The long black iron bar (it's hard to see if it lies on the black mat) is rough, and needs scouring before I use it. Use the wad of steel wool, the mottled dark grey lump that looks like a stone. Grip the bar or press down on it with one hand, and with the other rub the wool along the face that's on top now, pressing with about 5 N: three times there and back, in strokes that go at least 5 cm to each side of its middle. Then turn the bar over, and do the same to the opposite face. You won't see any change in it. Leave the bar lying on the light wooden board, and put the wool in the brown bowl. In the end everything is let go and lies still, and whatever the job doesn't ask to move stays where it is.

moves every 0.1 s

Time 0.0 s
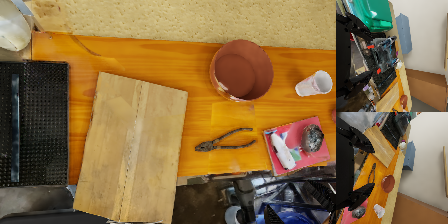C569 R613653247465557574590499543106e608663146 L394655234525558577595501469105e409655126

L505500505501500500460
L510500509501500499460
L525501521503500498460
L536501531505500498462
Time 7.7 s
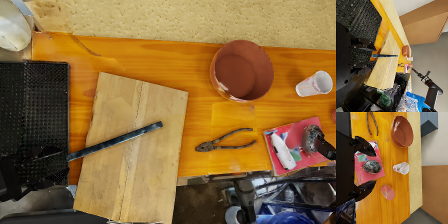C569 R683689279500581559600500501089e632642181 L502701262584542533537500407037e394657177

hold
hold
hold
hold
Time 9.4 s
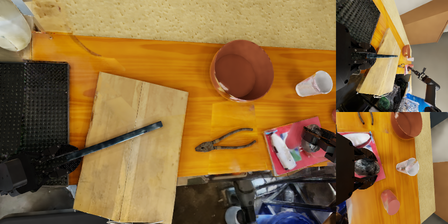C569 R682705286502586550600500496051e629642192 L510705266584542534537500407016e401663181

R500501500500500500460
R500500500500500500460
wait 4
R500493500
R500487500
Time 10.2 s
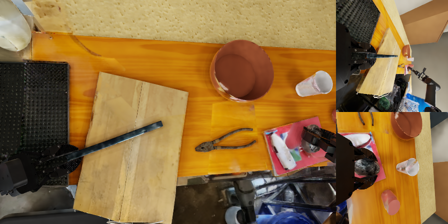C569 R682704285502586550600500496051e630641192 L510705266584542534537500407016e401663181

R492472501500497500490
R483462500500494500490
R467460500500488499490
R452466497500483499490
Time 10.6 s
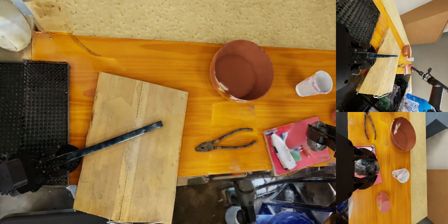C569 R672690286496586550600500508051e633637188 L510705266584542534537500407016e401663181

R441475495500479499490
R438480494500477499490
R435486493499475500490
R434488493500473500490
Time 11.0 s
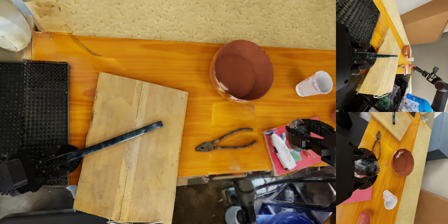C569 R646682284479586546591501541051e634636182 L510705266584542534537500407016e401663181

R433492492500472500490
R431495492500471500490
R430497492500469500490
R430499491500469500490
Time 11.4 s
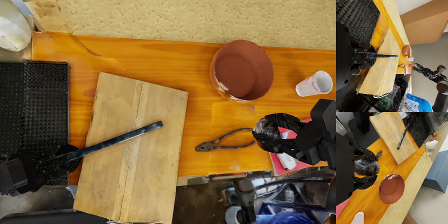C569 R617679282461586533566501575051e635633181 L510705266584542534537500407016e401663181

R431501491500469500490
R431502491500469500490
R432504491501469499490
R432505491501470499490
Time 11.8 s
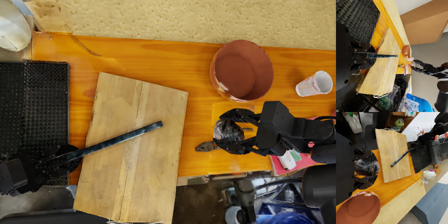C569 R589680280451586514527500596051e635629189 L510705266584542534537500407016e401663181

R432506491500471500490
R432507492500472500490
R430508494501474501490
R430510494501475501490
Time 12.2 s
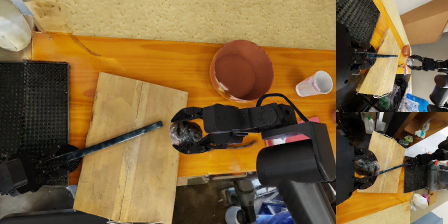C569 R562684277450586494488500599051e627638203 L510705266584542534537500407016e401663181

R432515494501478500490
R434518494500480500490
R445523494499486500490e472512527
R455527495500492500490e478508519
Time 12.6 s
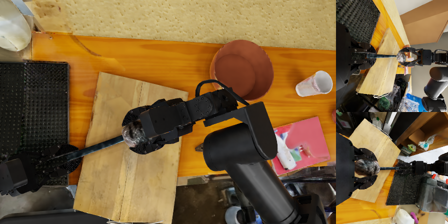C569 R537693276453586483465499594051e615647215 L510705266584542534537500407016e401663181

R476524497500496499490
R488519497
R497512500
R499509499
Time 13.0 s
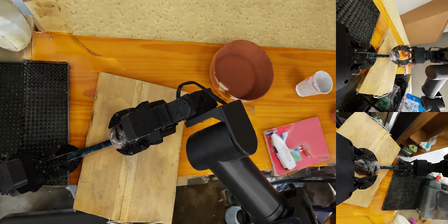C569 R533699275453587482463499593051e612649217 L510705266584542534537500407016e401663181

R500506499e503495501
R500505499e504494502
R501503500
hold
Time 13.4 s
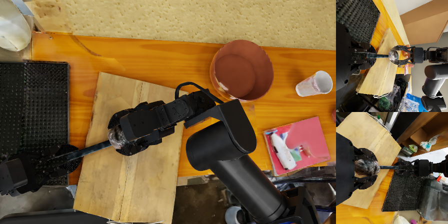C569 R532701275454587482463500593051e612648217 L510705266584542534537500407016e401663181

hold
hold
hold
hold
R500502499
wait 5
R501502499
hold
hold
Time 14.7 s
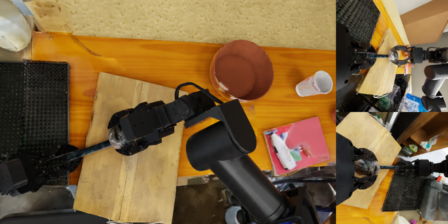C569 R532701275453587482463499593051e613647217 L510705266584542534537500407016e401663181

hold
hold
hold
hold
hold
hold
hold
hold
hold
hold
R500502500
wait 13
R509500503499502500490
R517499507499503500490
R527500512500505499490
R530500514500505499490
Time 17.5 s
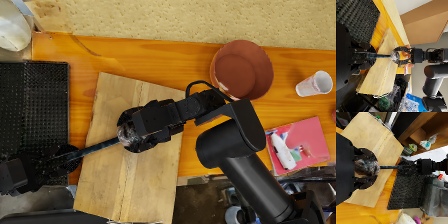C569 R539701277452586483466500594050e615646216 L510705266584542534537500407016e401663181

R528500513501505500490
R524500512501504500490
R505500503500501500490
R487500496500498500490
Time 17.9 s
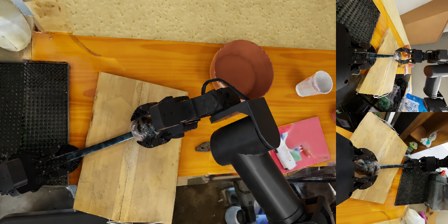C569 R545701280452586485470500595050e617645214 L510705266584542534537500407016e401663181

R471500488500495500490
R464500484500494500490
R459500481500493500490
R457500480500493500490
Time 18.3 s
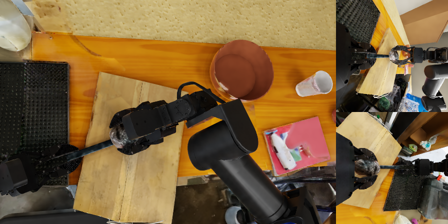C569 R531701275453586482463500593050e612648218 L510705266584542534537500407016e401663181

R457500480500492500490
R460500482500493500490
R468500485500494500490
R474500488500495500490
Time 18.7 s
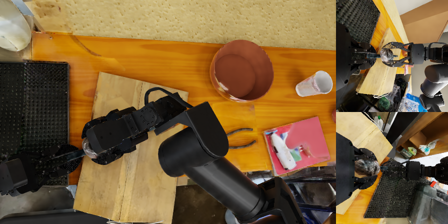C569 R517701269455586478455500589050e605651222 L510705266584542534537500407016e401663181

R495500498500499500490
R512499505500502500490e510492499
R529500513500505500490e519489494
R537500518501506499490
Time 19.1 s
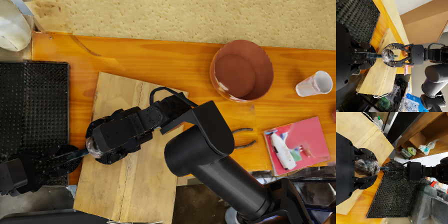C569 R522701270454586478457500590050e608649221 L510705266584542534537500407016e401663181

R541500521501507499490
R542500521500508499490
R542500520500508500490
R539500519501507500490
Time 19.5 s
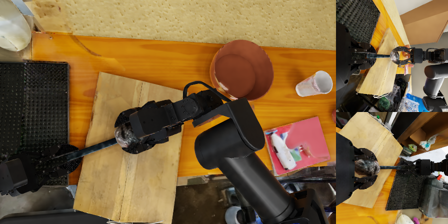C569 R538701277452586483466500594050e615645216 L510705266584542534537500407016e401663181

R533500516501506499490
R526500513500505499490
R505500504500501500490
R488500496500498500490
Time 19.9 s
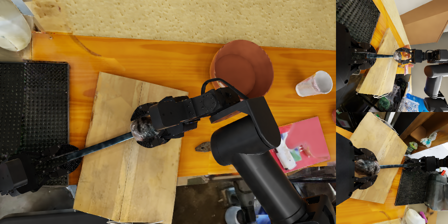C569 R545701280452586485470500595050e617644215 L510705266584542534537500407016e401663181

R472500488500495500490
R464500484500494500490
R458500481500493500490
R456500480500492500490
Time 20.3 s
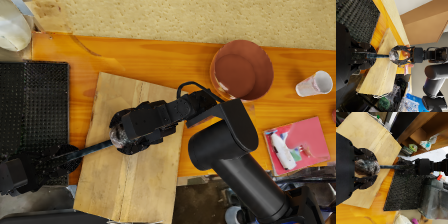C569 R531701275453587482463500593050e612647218 L510705266584542534537500407016e401663181

R458500480500492500490
R461500482500493500490
R468500485500494500490
R474500487500495500490
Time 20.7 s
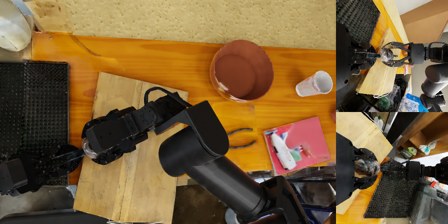C569 R517701269455587478455500589050e606650222 L510705266584542534537500407016e401663181

R495500497500499500490
R512500505500502500490
R528500513500505500490
R536500518500506500490
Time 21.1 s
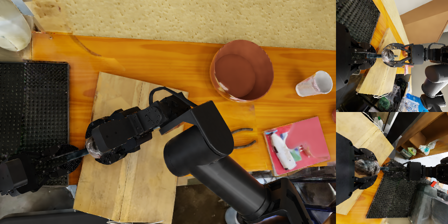C569 R522701270454586478457500590050e608649221 L510705266584542534537500407016e401663181

R542500521501507500490
R543500522501508499490
R542500520500508499490
R539500519500507500490
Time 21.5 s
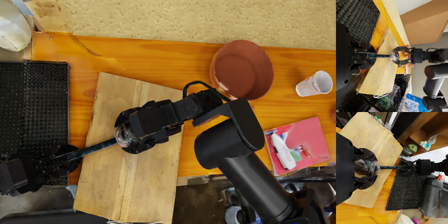C569 R538701277452586483466500594050e615645216 L510705266584542534537500407016e401663181

R532500516500506500490
R526500513501505499490
R505500504501501499490
R488500496500498500490
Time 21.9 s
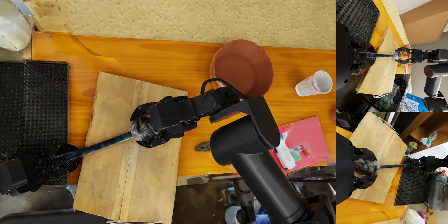C569 R545701280452586485470500595050e617644215 L510705266584542534537500407016e401663181

R472500488500495500490
R464500484500494500490
R458500481500493500490
R457500480500493500490
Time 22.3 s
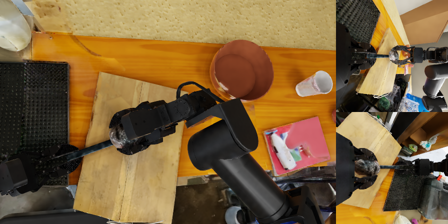C569 R531701275453587482463500593050e612647218 L510705266584542534537500407016e401663181

R458500481500493500490
R461500482500493500490
R468500485500494500490
R474500487500495500490
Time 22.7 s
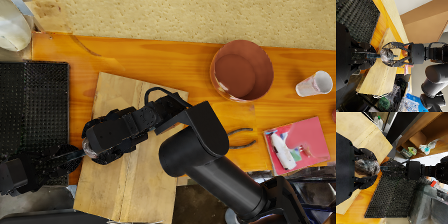C569 R517701269455587478456500590050e606650222 L510705266584542534537500407016e401663181

R495500497500499500490
R512500505500502500490
R528500513500504500490
R536500517500506500490
